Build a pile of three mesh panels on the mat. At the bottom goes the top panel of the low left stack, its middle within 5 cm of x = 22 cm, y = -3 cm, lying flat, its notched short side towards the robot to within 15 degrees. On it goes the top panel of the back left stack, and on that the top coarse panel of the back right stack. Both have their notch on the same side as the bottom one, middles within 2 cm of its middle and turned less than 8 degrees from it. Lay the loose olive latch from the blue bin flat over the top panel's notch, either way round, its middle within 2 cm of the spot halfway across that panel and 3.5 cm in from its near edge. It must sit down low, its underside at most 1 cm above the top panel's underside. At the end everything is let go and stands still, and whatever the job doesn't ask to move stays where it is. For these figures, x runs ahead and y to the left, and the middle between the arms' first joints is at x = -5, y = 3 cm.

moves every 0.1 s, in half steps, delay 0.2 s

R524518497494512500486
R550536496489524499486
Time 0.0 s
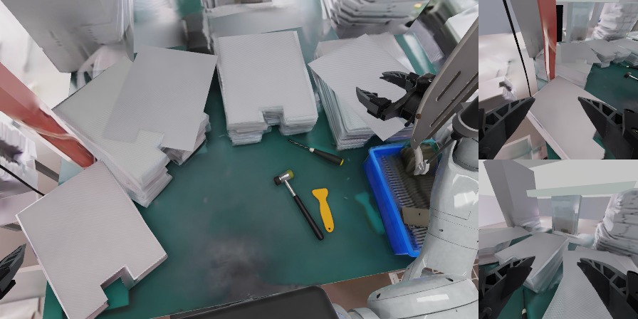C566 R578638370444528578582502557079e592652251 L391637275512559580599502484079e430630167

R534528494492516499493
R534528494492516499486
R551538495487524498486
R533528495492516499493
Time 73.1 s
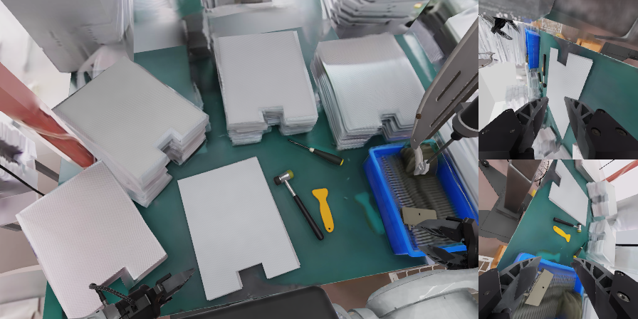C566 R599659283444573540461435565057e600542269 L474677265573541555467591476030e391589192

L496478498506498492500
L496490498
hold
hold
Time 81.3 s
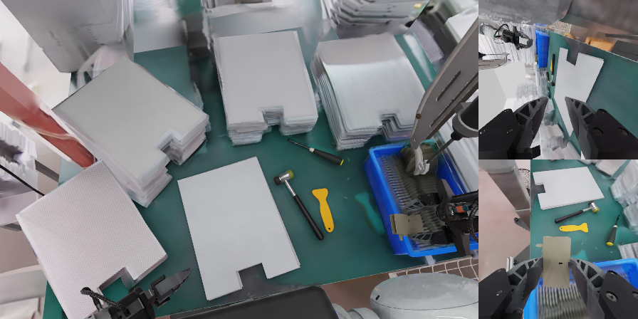C566 R593663289449586502496496600044e608543246 L473673265575534557473594479030e392588190

R435534478493508519500
R461522486495506512500
R460522485495506512500
R449532484493508517500
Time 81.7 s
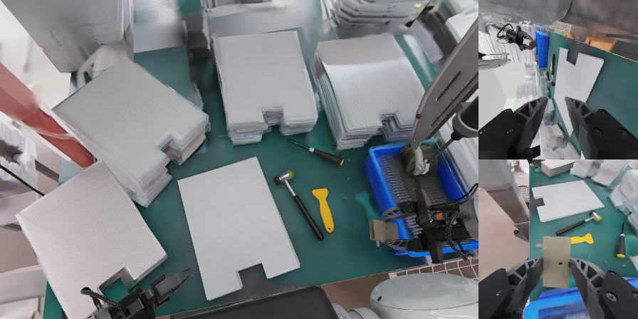C566 R582669286440580502501499600044e612548248 L473673265575534557473594479030e392588190

R436538476490510519500
R457524485495506512500
R457522485494504511500
R446528484495506512500
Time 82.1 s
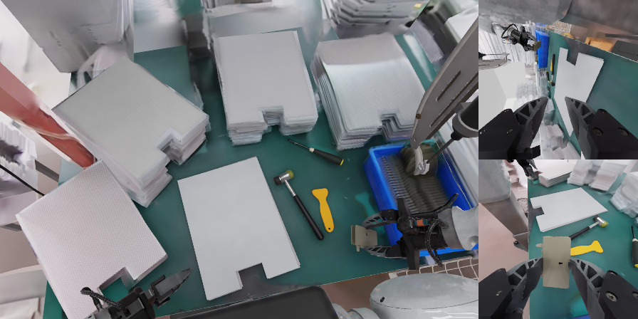C566 R571675283432573503507503600044e616555251 L473673265575534557473594479030e392588190

R432530478493506517500
R457520482494502511500
R457516485497498505500
R443520484497496505500
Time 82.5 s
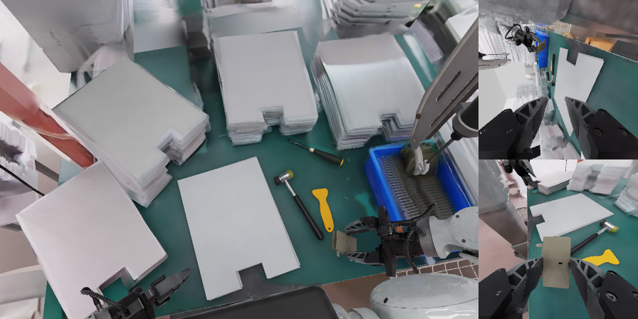C566 R562679280426567502510507599044e619561253 L473673265575534557473594479030e392588190

R426520480497496508500
R455512489
R454506487499494501500
R441510485499488499500
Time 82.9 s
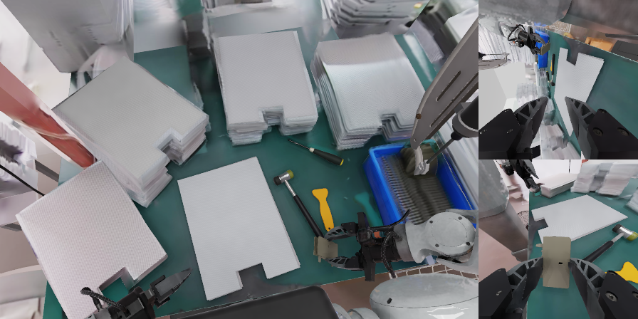C566 R551683277424565500508509599044e621567255 L473673265575534557473594479030e392588190

R422506481500486503500
R451504490501492501500
R451500490501490499500
R440502486502484493500
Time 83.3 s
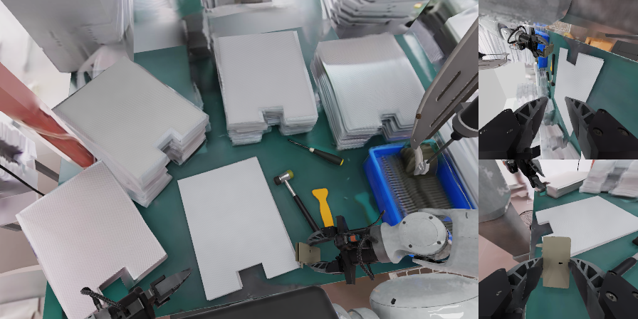C566 R540685274426567494500510600044e623575257 L473673265575534557473594479030e392588190

R422496484504478496500
R447496491504486499500
R447496491503488497500
R438500488502482493500
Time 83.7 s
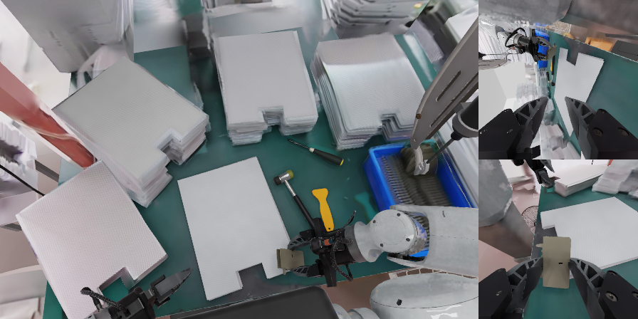C566 R529685272429569487490508599044e624583259 L473673265575534557473594479030e392588190

R419492487503478497500
R444494494504486499500
R442494492504488499500
R440502489503484495500
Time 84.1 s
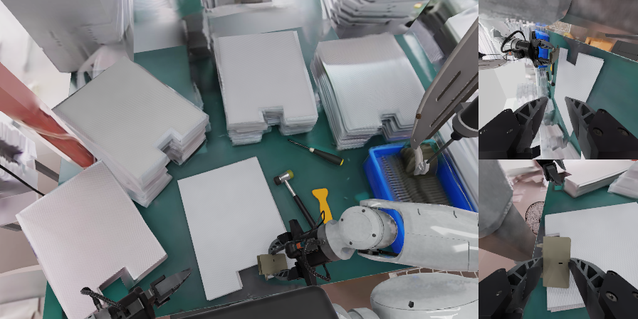C566 R517686269436574480478508597044e623600263 L473673265575534557473594479030e392588190

R431494489504482499500
R455496497503490500500
R477504499
R493516501
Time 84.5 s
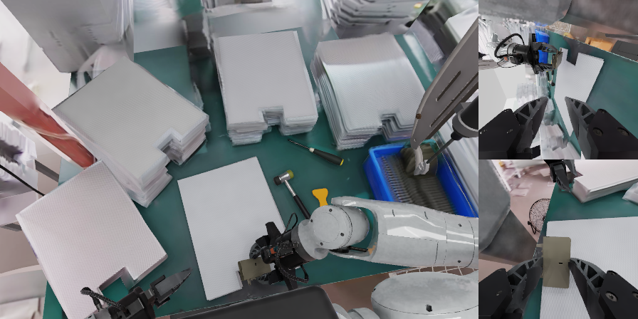C566 R508686267440576475470507595044e620611266 L473673265575534557473594479030e392588190

R497520500
R497522500
R499522499
R499522499
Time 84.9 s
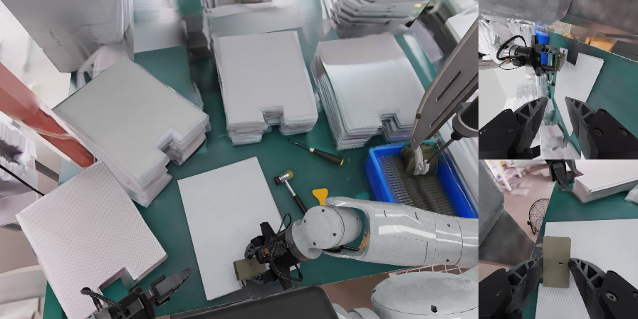C566 R507689267440576475470507595044e618615267 L473673265575534557473594479030e392588190

R499514499
R503514500
R504518502
R504520502
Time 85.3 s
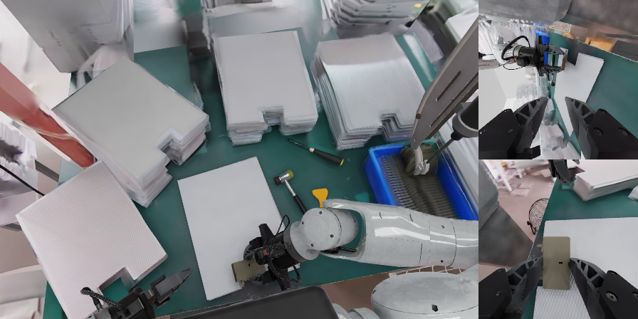C566 R506691267440576475469507595044e618617267 L473673265575534557473594479030e392588190

R505520503
R504520504
R503520503
R503514503
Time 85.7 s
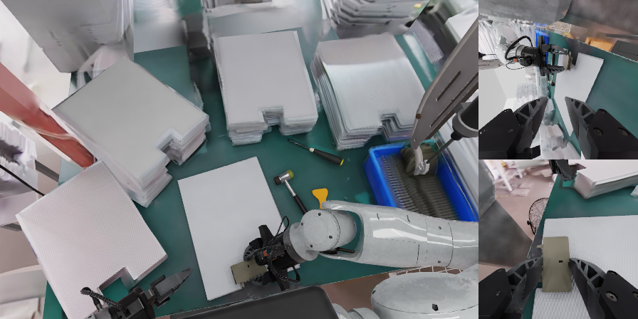C566 R506694267440576475469507595044e617618267 L473673265575534557473594479030e392588190

R503508503
R503506503
R503506503
R503506503
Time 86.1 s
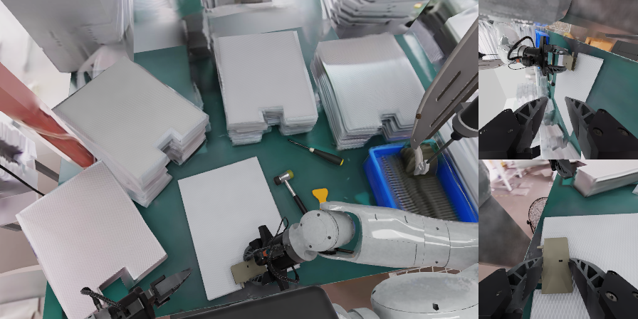C566 R506695267440576475469507595044e617618267 L473673265575534557473594479030e392588190

R503506503
R503506503
R503504503
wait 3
R501500499500498500516
R501500499500498500516
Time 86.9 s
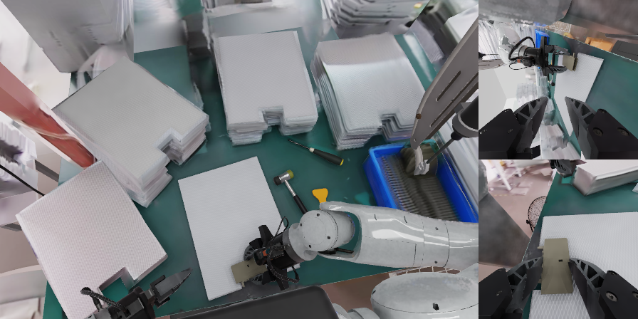C566 R507696267440576475469507595047e617618267 L473673265575534557473594479030e392588190

R500498500500500500509
R498500504
R498500504
hold
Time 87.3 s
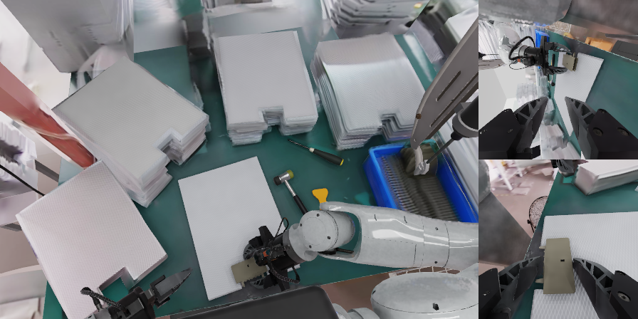C566 R507696266441576474469508595058e617617267 L473673265575534557473594479030e392588190

R505480506
R511462506
R512446495498500513500
R512444487494500524500
R518448478490500528500
R520448471487502533500
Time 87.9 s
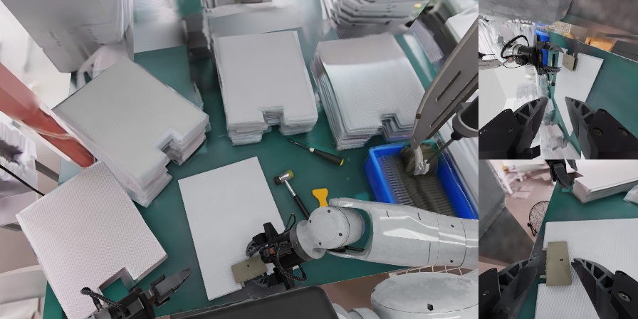C566 R509687267434571474470506595059e620609265 L473673265575534557473594479030e392588190

R515472481493502519500
R510498491
R499496496
R498496494
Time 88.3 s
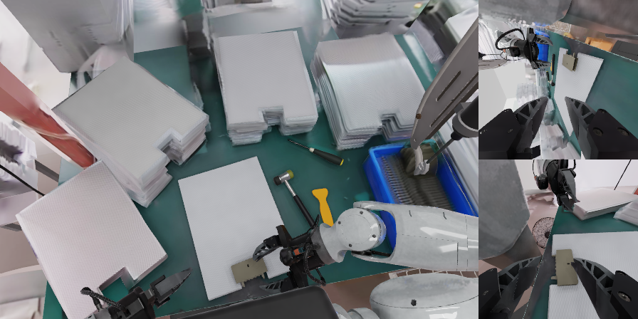C566 R512681264425559472470506595059e624598263 L473673265575534557473594479030e392588190

R498496494
R498496494
R496496496
R496494496
R497496497
R497496497
R497496497
R497496497
R497496497
R497496497
R497496497
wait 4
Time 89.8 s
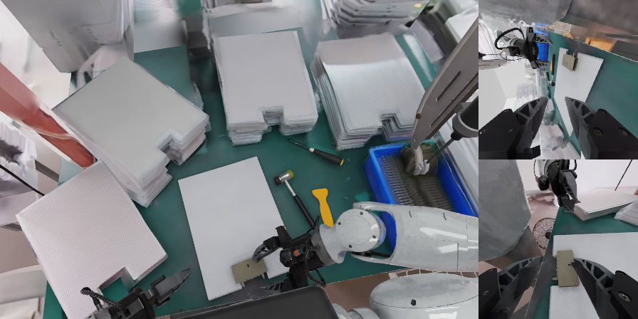C566 R511680263424559472469506595059e624598263 L473673265575534557473594479030e392587190

hold
hold
hold
hold
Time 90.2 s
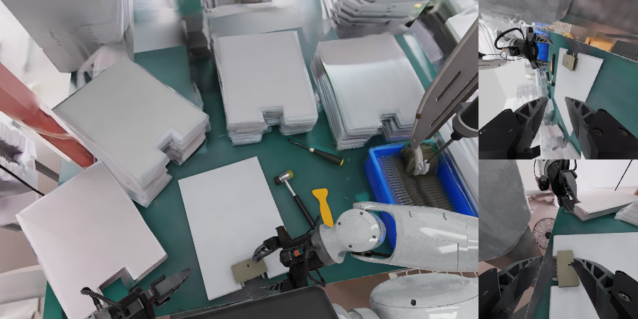C566 R511680263424559472469506595059e624598263 L473673265575534557473594479030e392587190

done
